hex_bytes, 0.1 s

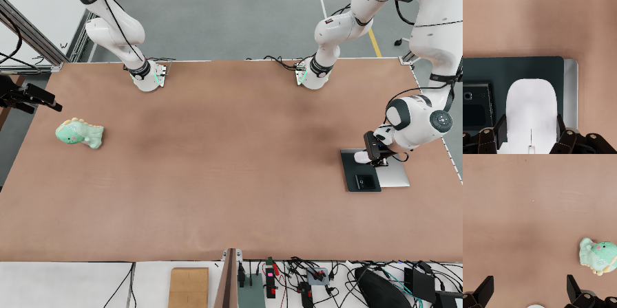R -577 464 313, 6 100 7, -100 6 -3, 90. L 651 842 280, 4 100 0, 3 0 100, 62. Camera 935, -2 94 34, 100 2 0

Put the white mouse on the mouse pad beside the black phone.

80080080080080080000080B7FD8767F7806802C0D
